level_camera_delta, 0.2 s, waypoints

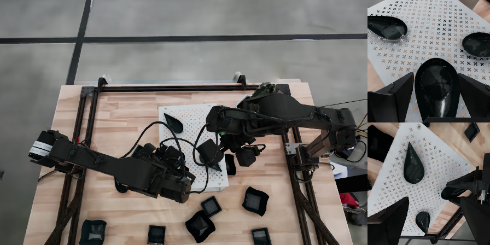R 93 622 177, -38 92 -9, -74 -36 -57, 60. L -21 716 170, 37 77 52, 82 -1 -58, 49. Camera 914, 0 92 39, 100 0 0

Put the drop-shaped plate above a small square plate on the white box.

R500500500500500500501 L504500504499498499456
